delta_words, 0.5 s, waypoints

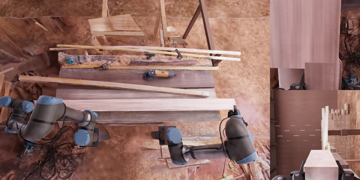R 918 1279 245, 11 1 99, -2 100 -1, 47. L -867 1273 220, 0 100 0, 1 0 -100, 49. Camera 1357, 2 95 30, 100 -2 0

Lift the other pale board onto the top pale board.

R right 2 down 1 near 1 tipright 1 close 40 L right 1 down 6 near 2 tipaway 0 close 40
